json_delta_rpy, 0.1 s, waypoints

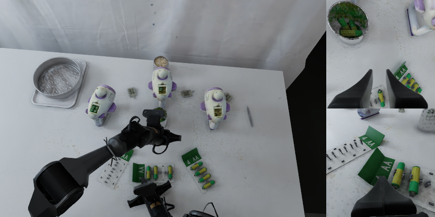R 209 50 12, 72 43 -54, 52 -85 1, 0. L 357 -16 110, 33 -37 -87, -11 -93 35, 22. Camera 14 -20 1003, 46 2 -89, 9 -100 2

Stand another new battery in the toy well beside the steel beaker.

{"right": {"position": {"x": -2.1, "y": -3.3, "z": -6.4}, "rotation": {"roll": -1.6, "pitch": 1.7, "yaw": 0.0}}, "left": {"position": {"x": -53.8, "y": -18.5, "z": -30.9}, "rotation": {"roll": 7.0, "pitch": 19.6, "yaw": 4.6}}}
